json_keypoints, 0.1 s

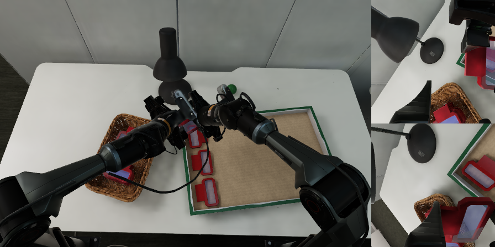R 383 -35 194, 39 39 -84, -66 -51 -54, 70. L 360 42 241, 67 -15 -72, -65 -58 -49, 89. Camera 0 0 889, 46 0 -89, 2 -100 1
{"right": {"points": [336.1, -80.8, 294.2, 412.8, -11.5, 218.4, 352.9, -57.7, 169.3]}, "left": {"points": [279.0, 60.0, 327.5, 324.3, 10.7, 214.1, 395.4, 73.4, 267.3]}}

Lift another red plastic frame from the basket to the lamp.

{"right": {"points": [346.2, -100.9, 258.2, 385.3, -41.7, 153.6, 350.4, -109.8, 132.2]}, "left": {"points": [300.9, 79.2, 303.5, 349.1, 29.3, 191.1, 388.9, 128.3, 218.2]}}
